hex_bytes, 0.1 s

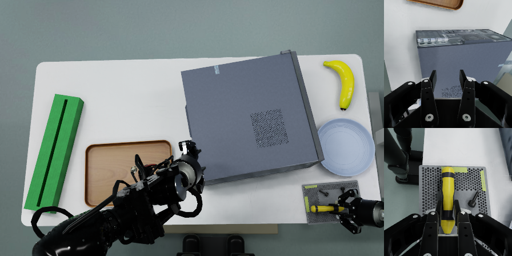R 412 1218 43, -50 86 13, -3 -16 99, 22. L -15 986 164, 24 90 37, -23 -32 92, 46. Camera 1252, -3 97 25, 100 3 0

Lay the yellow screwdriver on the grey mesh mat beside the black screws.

7E77F781C800800800F2C8008008008008008007BD
